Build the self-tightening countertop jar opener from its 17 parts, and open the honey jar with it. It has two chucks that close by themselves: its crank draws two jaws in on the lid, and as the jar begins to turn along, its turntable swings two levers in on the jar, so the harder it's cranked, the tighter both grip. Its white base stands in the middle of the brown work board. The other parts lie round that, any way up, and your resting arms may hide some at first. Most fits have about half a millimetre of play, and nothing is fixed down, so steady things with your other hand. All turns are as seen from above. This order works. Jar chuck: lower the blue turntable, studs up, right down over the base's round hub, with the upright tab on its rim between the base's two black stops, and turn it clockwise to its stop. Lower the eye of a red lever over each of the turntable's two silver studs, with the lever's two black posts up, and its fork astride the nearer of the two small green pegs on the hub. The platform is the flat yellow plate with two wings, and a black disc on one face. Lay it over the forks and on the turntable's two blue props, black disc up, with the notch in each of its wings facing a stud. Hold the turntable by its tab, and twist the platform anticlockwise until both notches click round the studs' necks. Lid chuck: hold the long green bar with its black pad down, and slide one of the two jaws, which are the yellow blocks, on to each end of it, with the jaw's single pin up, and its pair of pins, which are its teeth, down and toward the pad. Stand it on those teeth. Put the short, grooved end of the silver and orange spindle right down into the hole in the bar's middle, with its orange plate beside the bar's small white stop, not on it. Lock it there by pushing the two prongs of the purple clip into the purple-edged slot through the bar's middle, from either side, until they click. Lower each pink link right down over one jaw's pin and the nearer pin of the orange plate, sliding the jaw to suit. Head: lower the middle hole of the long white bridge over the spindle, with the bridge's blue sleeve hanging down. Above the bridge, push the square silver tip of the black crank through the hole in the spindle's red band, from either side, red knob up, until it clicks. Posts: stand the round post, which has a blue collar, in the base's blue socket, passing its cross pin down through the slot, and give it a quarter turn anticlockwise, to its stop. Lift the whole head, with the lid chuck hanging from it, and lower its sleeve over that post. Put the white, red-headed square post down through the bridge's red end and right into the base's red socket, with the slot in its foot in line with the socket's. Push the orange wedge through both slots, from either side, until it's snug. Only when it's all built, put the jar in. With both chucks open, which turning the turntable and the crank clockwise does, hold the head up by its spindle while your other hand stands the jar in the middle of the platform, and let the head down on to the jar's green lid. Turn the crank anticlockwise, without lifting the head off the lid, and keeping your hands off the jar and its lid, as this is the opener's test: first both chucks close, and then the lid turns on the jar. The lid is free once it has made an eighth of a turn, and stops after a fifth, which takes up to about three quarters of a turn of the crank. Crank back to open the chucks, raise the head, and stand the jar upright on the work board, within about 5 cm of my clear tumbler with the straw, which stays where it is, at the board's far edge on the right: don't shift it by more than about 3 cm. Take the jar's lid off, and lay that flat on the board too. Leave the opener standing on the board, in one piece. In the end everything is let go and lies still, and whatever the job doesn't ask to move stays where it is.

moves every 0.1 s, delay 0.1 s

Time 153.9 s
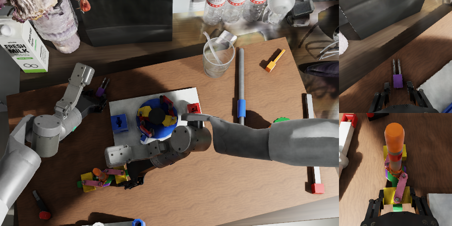C572 R465741288431570481475502597045e581658288 L448741346527571566593499463033e403660234

L502507503
L501507503
L501506502
L500504501500500501475
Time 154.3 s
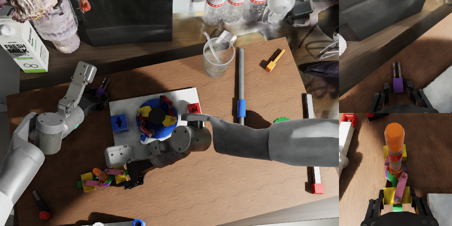C572 R465741288431570481475502597045e581658288 L448743347527571566593499463033e405661236

L500503500500500501475
L499502499500500500485
L499502499500500500492
L498502499500500501492
